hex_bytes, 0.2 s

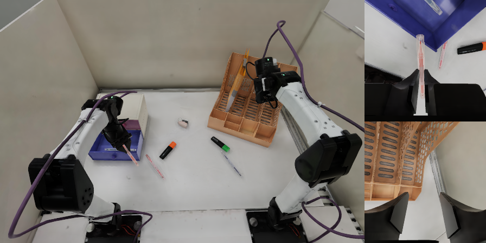R 381 532 551, 52 61 60, 84 -48 -24, 54. L -231 652 375, -3 99 11, 77 -5 64, 10. Camera 795, 0 78 62, 100 0 0

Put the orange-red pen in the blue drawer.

8008008008008008006959B281F86782285D4B9FFF
